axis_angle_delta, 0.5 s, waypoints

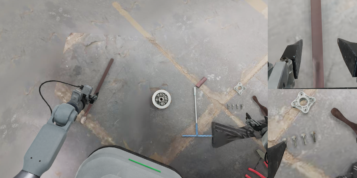R 456 -453 133, 60 10 -79, 16 -99 0, 91. L 285 393 72, 48 -4 -88, -7 -100 0, 47. Camera 281 99 1143, 9 8 -99, 35 -94 -5

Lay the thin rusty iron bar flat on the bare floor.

right position: 6.2 -8.4 -7.2; rotation: -0.29 0.94 -0.16 7.7; gripper: 8.5
left position: 0.2 0.0 -0.5; rotation: 0.67 0.66 -0.33 0.7; gripper: 4.5
